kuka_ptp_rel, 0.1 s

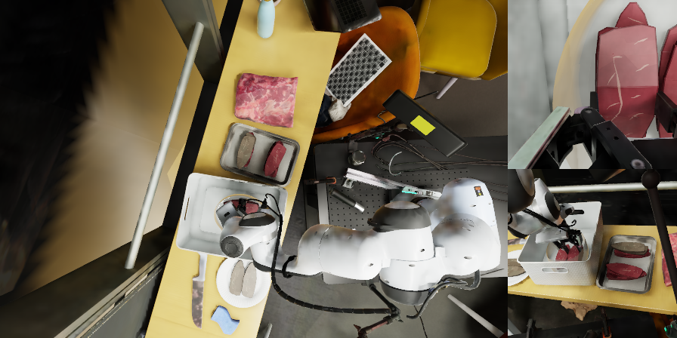R joints 8 44 -6 -97 -11 138 23, 660 -15 55, -4 -20 -98, 19 96 -21, 56. Camera 603 -141 1175, 0 -3 -100, -100 2 0

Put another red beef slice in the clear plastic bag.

GRIP(69.4)
